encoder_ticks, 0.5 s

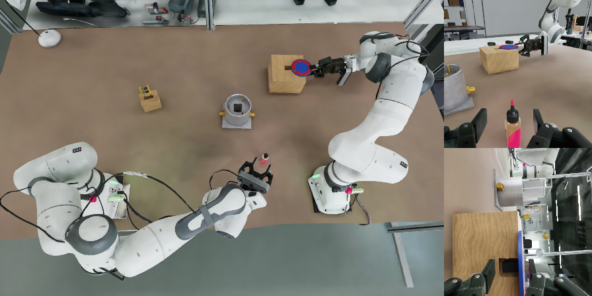R joints -28 63 4 -79 58 73 127, 572 -515 96, -16 99 -2, 3 3 100, 46. L joints 24 -73 -114 -106 31 155 -118, 58 -205 145, 82 -50 -27, -52 -85 0, 62. Camera -260 -12 1160, 36 -2 -93, -4 -100 1
1724,2764,2097,1150,2712,2879,3493,46,2319,1221,752,843,2401,3810,701,62

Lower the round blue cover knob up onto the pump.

1718,2749,2105,1130,2738,2884,3479,46,2319,1221,752,843,2401,3810,701,62
